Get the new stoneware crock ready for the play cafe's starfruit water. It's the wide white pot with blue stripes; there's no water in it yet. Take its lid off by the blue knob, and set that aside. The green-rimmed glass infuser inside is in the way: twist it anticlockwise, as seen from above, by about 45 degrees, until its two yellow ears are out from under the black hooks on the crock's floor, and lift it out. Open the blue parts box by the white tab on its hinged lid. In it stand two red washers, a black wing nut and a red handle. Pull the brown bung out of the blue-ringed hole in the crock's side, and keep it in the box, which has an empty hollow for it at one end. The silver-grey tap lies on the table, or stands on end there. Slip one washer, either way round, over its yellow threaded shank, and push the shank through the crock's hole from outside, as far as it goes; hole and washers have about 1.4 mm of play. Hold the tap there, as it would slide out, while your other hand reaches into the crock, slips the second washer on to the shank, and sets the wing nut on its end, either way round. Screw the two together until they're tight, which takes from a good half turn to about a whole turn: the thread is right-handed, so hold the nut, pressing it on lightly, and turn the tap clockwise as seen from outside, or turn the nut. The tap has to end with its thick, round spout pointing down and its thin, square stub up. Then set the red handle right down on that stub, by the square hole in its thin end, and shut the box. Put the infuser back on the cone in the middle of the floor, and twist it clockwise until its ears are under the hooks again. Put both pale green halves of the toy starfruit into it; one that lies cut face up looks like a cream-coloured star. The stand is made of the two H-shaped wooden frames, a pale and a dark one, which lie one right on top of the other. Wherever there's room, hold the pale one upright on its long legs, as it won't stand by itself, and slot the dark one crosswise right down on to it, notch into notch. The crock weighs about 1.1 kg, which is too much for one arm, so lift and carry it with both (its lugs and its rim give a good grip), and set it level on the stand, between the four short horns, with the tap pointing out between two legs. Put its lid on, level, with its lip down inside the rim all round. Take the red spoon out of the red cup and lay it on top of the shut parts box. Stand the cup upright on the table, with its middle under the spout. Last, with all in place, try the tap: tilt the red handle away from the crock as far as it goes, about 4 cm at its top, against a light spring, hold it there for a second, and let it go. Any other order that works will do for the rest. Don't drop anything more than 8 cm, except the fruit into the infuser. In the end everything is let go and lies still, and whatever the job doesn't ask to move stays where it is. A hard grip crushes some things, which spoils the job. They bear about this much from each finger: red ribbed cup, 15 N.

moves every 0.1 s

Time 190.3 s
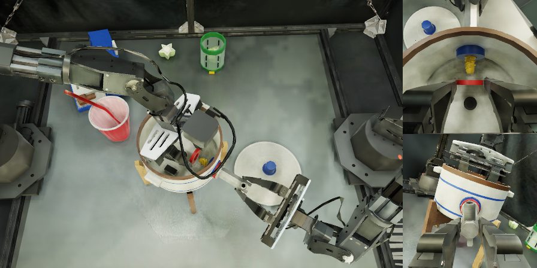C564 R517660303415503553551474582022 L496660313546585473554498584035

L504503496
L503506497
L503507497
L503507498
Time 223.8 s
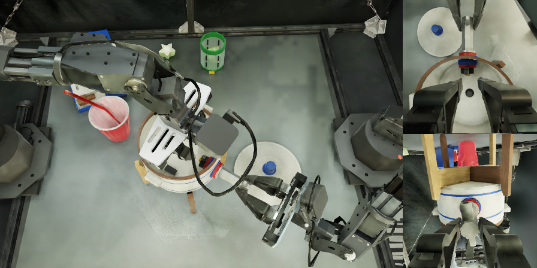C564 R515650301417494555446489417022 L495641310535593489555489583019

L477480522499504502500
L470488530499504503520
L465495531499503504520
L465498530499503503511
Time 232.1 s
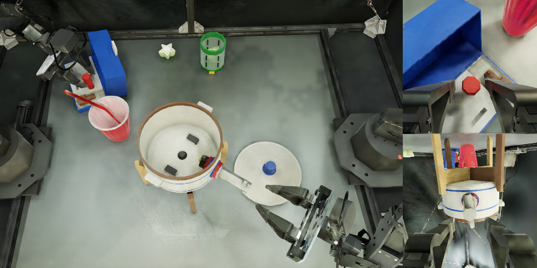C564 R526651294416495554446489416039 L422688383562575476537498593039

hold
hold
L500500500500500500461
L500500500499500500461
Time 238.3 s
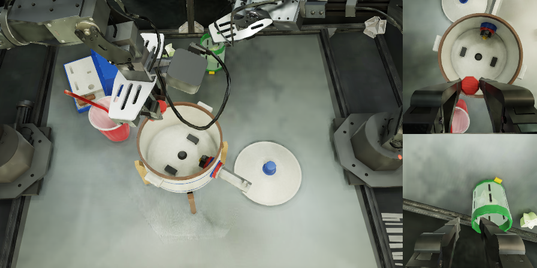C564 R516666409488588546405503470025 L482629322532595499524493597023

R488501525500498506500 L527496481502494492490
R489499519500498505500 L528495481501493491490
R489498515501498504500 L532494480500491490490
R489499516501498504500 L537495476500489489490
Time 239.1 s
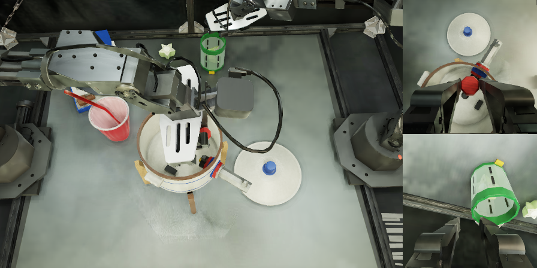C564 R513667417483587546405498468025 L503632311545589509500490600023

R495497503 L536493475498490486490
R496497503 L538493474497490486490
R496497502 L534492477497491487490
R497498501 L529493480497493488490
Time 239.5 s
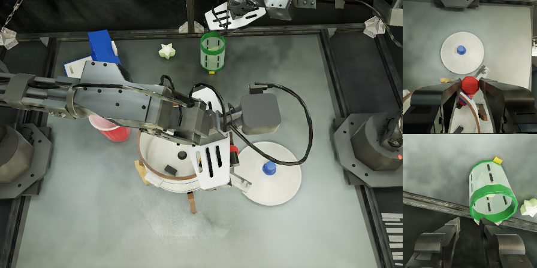C564 R512666417481587546405497468025 L515634304553584512486494599023

L525494484498494488490
L522494486498495489490
L515491489499497492490
L510492493499498493490
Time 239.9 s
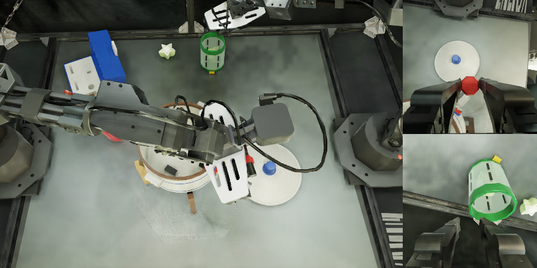C564 R512666417481587546405497468025 L521637300558580514479497598023

L507493493499499494490
L506496494500500494490
L504497495500500496490
L501497495500500496490
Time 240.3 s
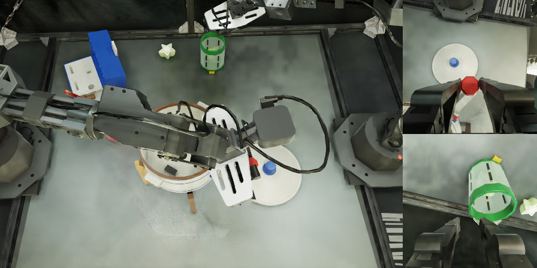C564 R512666417481587546405497468025 L523639300560579515478499597023

L500499496500501497490
L500498495500501497490
L500494495500501496490
L500493496500501496490
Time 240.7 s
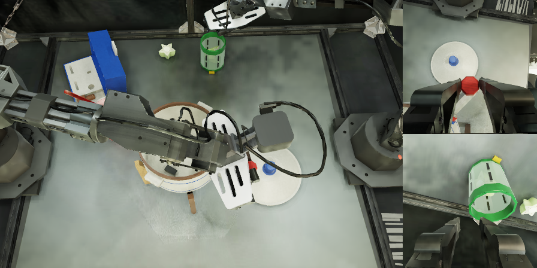C564 R512666417481587546405497468025 L523642300560579515478499597023

L500490496500501496490
L499490496500501497490
L499490496500501497490
L499490496500501497490
L499490496500501497490
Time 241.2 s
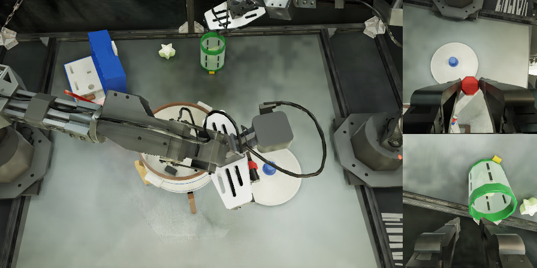C564 R512666417481587546405497468025 L524642300560579515478499598023

L499490496500501497490
L499491496
L499490497
L500491499
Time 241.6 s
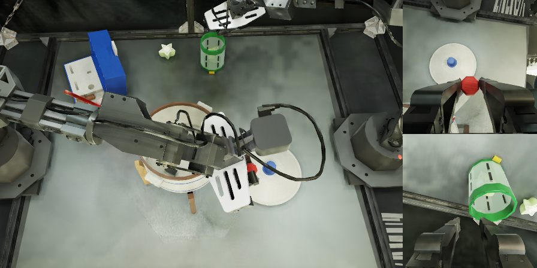C564 R512666417481587546405497468025 L523641299561578514479499598023

L500494501
L501496501
L500498501
hold
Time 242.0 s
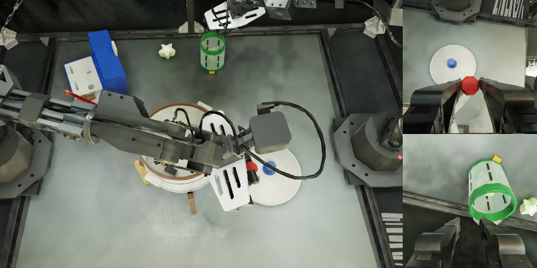C564 R512666417481587546405497468025 L523640299562577514479499598023

hold
hold
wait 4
R501503501 L500500499501500499490
R499506500 L500500498502500498490
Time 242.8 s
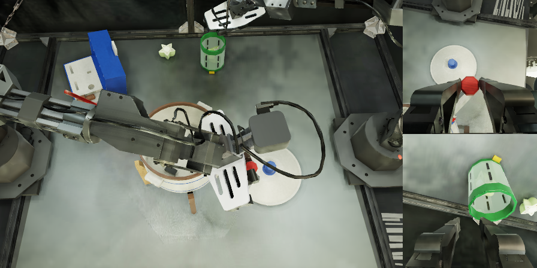C564 R512666418481587546406496467025 L523640299562577515478498598023

R500514500 L499501497504500497490
R501518500 L498500495505500497490
R502518499 L499500494505500497490
R503517498 L499501495504501497490
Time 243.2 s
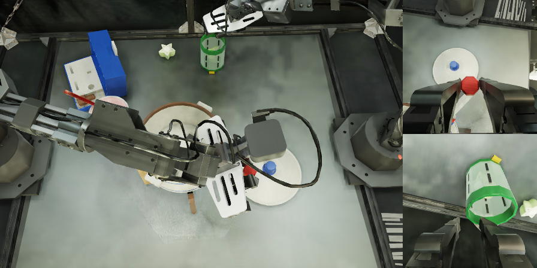C564 R511669418480586547406496467025 L523640298565574519478494597023

R504517498 L499501497504500497490
R504516498 L499500498504500498490
R504515498 L499500497504500498490
R505513498 L499501498503500498490
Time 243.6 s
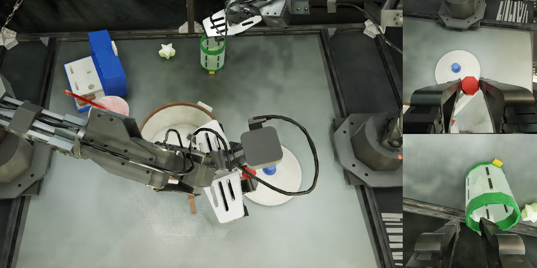C564 R510673418480586547406496467025 L523640298567571523477490597023

R505513498 L499501498
R505515498 L499500498503501498490
R505513498 L499500498
R505509498 L500500498
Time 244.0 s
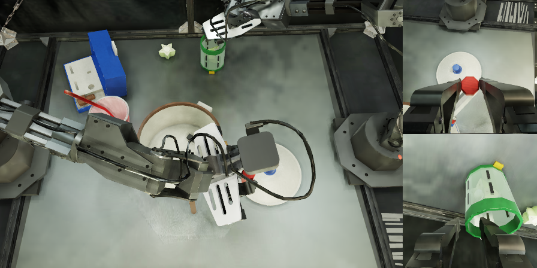C564 R510675418480586547406496467025 L523640297568569524478488597023

R505507498 L500499498
R505507498
R505507498
R505507498
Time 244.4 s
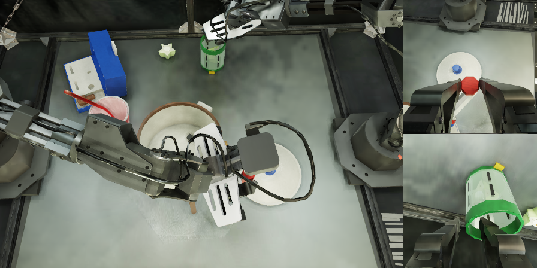C564 R511675418480586546406496467025 L523640297568569524478488597023

R504504499
R503503499
R502502500
hold
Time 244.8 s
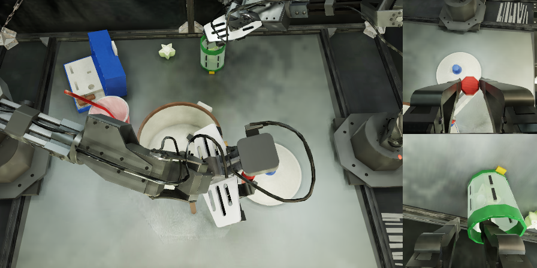C564 R511676418481587546406497467025 L523640297568569524478488597023

hold
hold
R501500500500500499475
R500500499500500500475 L499501500
R499499500500500500488 L500501499499500499490
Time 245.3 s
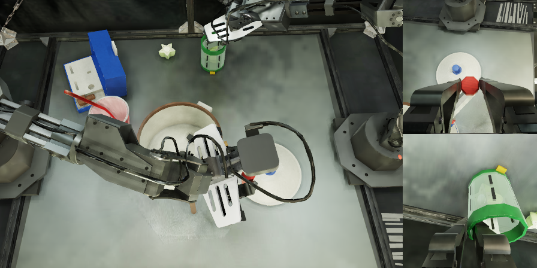C564 R512677418481587546406497467004 L523640297568569524478488597023

L500502500
L499503501
L499505502
L499506502
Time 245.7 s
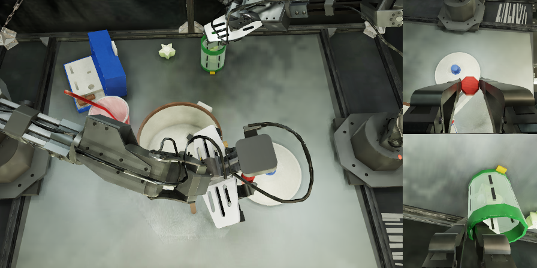C564 R512677418481587546406497467004 L523641297569569524478489597023

L500506502
L500505502
L500505502
L500504502
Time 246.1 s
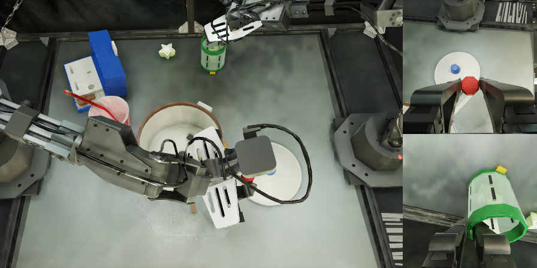C564 R512677418482587546405497468004 L523642297569568523478489597023

L500503502
L500503502
L500503502
L500503501
L500502501
L500502500
L500502500
hold
L500502500
L500504500
L500505501
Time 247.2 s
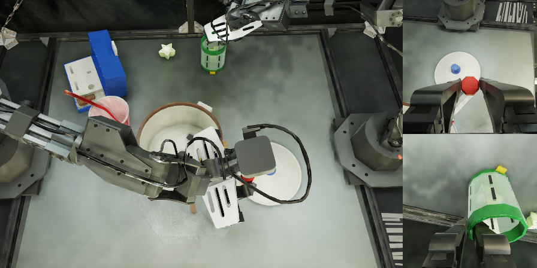C564 R512677418482587546405497468004 L523643297569568524478489597023

L500506501
L500508501
L500507501
L500506501
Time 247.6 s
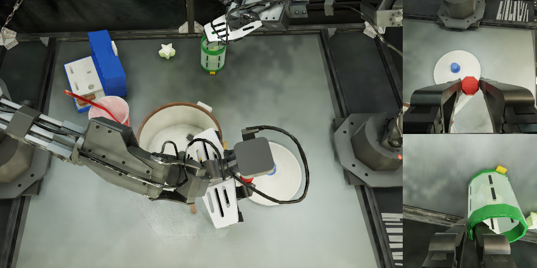C564 R512677418482587546405497468004 L523645297569569523478489597023

L500504501
L500502501
L500502501
L500503501
L500502500
L500502501
L500502500
L500502500
L500502500
L500502500
L500502500
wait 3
L500501500501501500517
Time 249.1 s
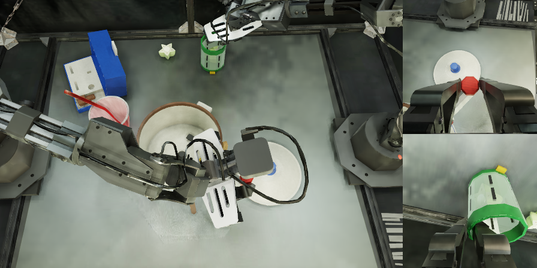C564 R512677418481587546405497468004 L523645297569568523478489597024

L500501500501500500517
L500501500500500500514
L501498499
L501498500
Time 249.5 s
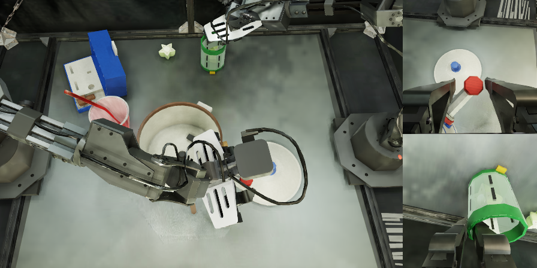C564 R512677418481587546405497468004 L522646298569569524478488597038

L501498499
L501498499
L498495498
L494491498
L488484496
L483478494
L479475497500500500500
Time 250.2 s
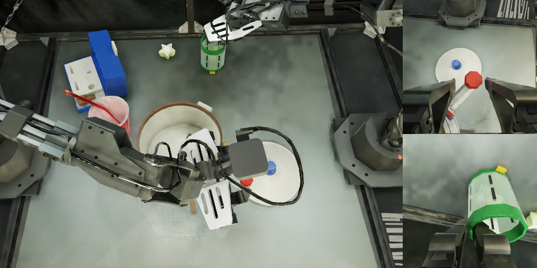C564 R512677418481587546405497468004 L519643297568569524478488597038

L478477500501500501500
L476481514503499505500
L473483525505499508500
L479488522504499506500
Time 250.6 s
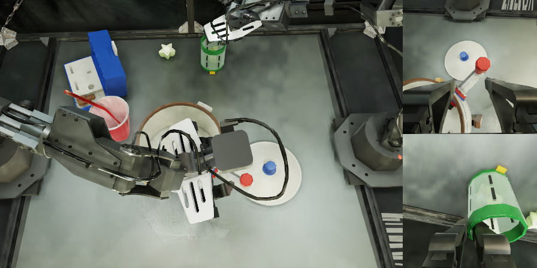C564 R512677418481587546405497468004 L511638299563573527479483596038

L481490528504498507514
L479492535505497509514
L476491541505496511507
L484492530503497507500
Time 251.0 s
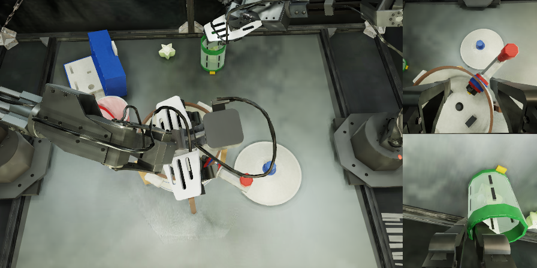C564 R512677418481587546405497468004 L503636309554578532479476595051

L483493529502497508500
L480494532503497510500
L476492539503496511500
L484493530502496507500
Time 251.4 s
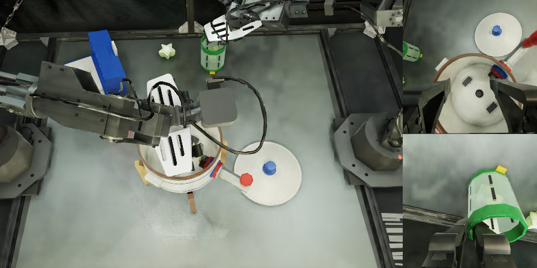C564 R512677418481587546405497468004 L496635319544582536479470593051

L483493529501497508500
L480494532501497510500
L477491538501496511500
L484491529501496507500
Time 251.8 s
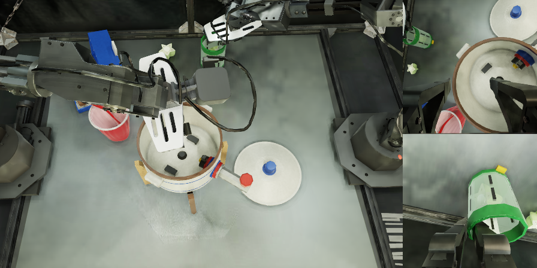C564 R512677418481587546405497468004 L489635329532587539480466592051

L484490528500496507500
L482491530499497509500
L478489538499495510500
L485491528499496506500
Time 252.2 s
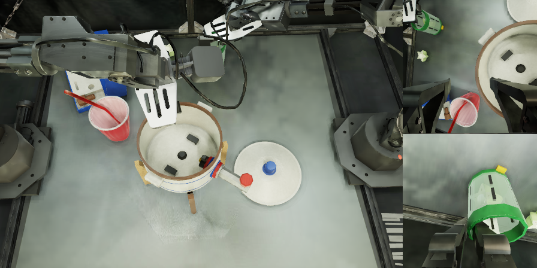C564 R512677418481587546405497468004 L482633339519590539481464591051

L484495527498496507500
L482498529497496509500
L479499536497495511500
L478505537496495511500
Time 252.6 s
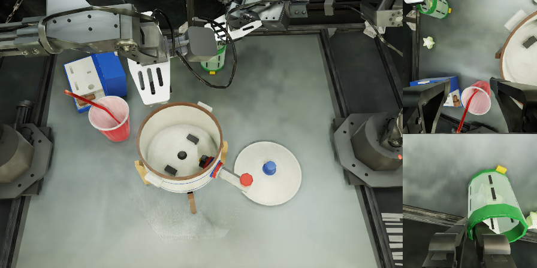C564 R512677418481587546405497468004 L475634348507593537482465592051

L478511535496495511500
L478516533496495512500
L478520533495495512500
L478523533494495512500
